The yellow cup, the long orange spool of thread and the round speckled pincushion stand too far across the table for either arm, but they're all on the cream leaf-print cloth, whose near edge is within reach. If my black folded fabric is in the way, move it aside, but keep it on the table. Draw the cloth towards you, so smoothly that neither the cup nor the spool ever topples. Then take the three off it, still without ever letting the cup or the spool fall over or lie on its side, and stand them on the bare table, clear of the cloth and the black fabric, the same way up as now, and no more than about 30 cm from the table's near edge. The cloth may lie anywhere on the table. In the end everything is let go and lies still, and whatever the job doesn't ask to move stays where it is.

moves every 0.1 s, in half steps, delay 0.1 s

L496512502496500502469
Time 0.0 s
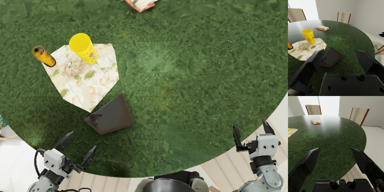C572 R565677282490528595599504510082e547693217 L438663269550528582586496450082e427680214

L491522505493502505469
L487530508491502507481
L487528508493502507500
L489528507493502509500e502490469
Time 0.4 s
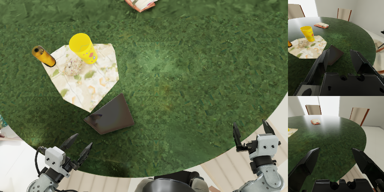C572 R565677282490528595599504510082e547693217 L436667270550533580586495449052e427679211

L489528507493502509500e500486468
L493528507493504507500
L491526509495504507500
L489528507493504507500
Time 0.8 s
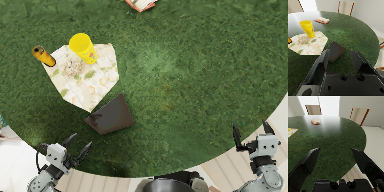C572 R565677282490528595599504510082e547693217 L434673271549540578586496448052e427678207

L487530508493502509500
L491520505495502507500
L491522505495502507500e496486486
L489524505493502507500e494484487
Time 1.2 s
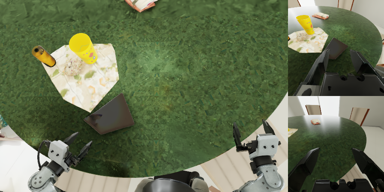C572 R565677282490528595599504510082e547693217 L432677272548545576586497448052e427677206

L489526509493504509500
L491524511495504509500
L487528508493502509500
L485528508491502509500
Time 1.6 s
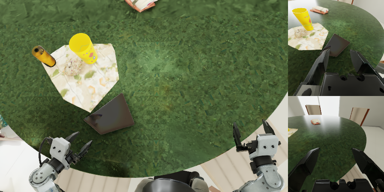C572 R565677282490528595599504510082e547693217 L430683273547551572585497447052e426675205

L487524508493502509500
L487524508493502509500
L487526506493502509500
L485528508491502511500
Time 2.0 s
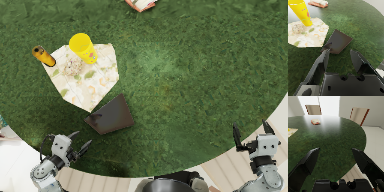C572 R565677282489528595599504510082e547693217 L428689274546557568584497446052e425675206

L485528508491502511500
L485526508493502511500
L485526508493502509500
L487522508495502509500e492488503
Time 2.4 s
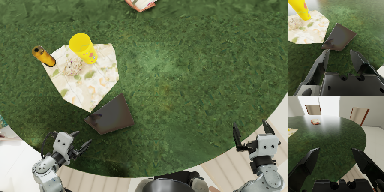C572 R565677282489528595599504510082e547693217 L426694274544563565584498446052e424674207

L487522510493502509500e491486505
L489522507495502509500
L491520509495502507500
L489518509495502507500
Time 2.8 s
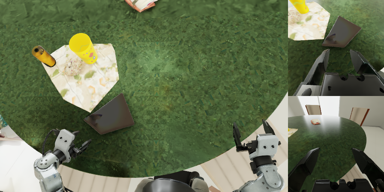C572 R565677282489528595599504510082e547693217 L424699275541568561584498445052e423672208

L489516509497502506500
L489514509497502506500
L491512507499502506500
L491508507499502506500
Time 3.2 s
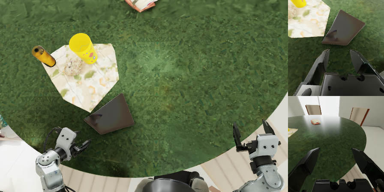C572 R565677282489528595599504510082e547693217 L422703276540572557583498445052e423672209

L493506507499502506500
L493502509
L495502509
L493500509501500504500
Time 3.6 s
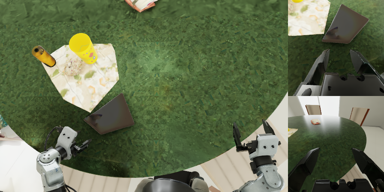C572 R565677282489528595599504510082e547693217 L421706276539574555583498444052e422672211

L493500509
L493500507501502506500
L495502507
L495500509501502506500
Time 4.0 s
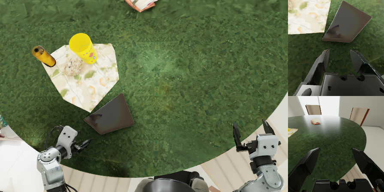C572 R565677282489528595599504510082e547693217 L420707276538576554583498444052e422672211

L495498509
L495498509
L495500507501500504500
L495500509
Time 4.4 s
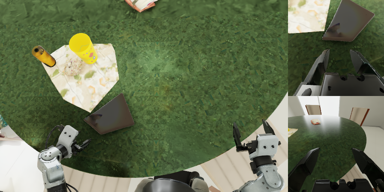C572 R565677282489528595599504510082e547693217 L420709276537577553583499444052e422672212

L495498509501502504500
L495498509
L493498509501502504500
L495496509
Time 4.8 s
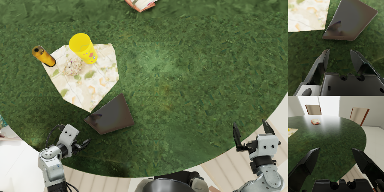C572 R565677282489528595599504510082e547693217 L419710277536578551583498444052e422671213

L497494506
L499492506
L499490508
L499490508
L499490506
L499490506
L499492504
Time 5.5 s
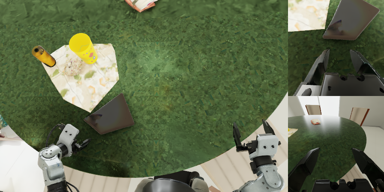C572 R565677282489528595599504510082e547693217 L419710277536579551583499443052e422671214

L501494504
hold
hold
hold
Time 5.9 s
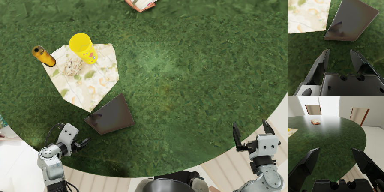C572 R565677282489528595599504510082e547693217 L418709278535578551582500443052e422671214

hold
L504510503
L507520509
L509528511
L509534511
L511534511
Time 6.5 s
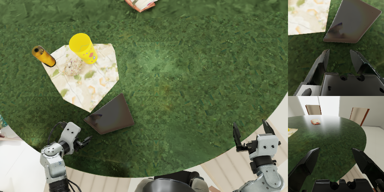C572 R565677282489528595599504510082e547693217 L420712280535578552582501443052e422673215

L512534513
L509526507
L511520511
L516514516
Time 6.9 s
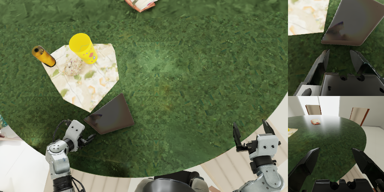C572 R565677282489528595599504510082e547693217 L422716282535578552582501443052e423675218

L516510516
L518510514498502500500
L522506515498504502500
L527504519498506502500
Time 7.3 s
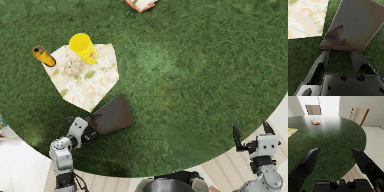C572 R565677282489528595599504510082e547693217 L425717286536578552582501442052e423676220

L524504515498506500500
L524506513498506500500
L526506515498506500500
L529504519498508500500
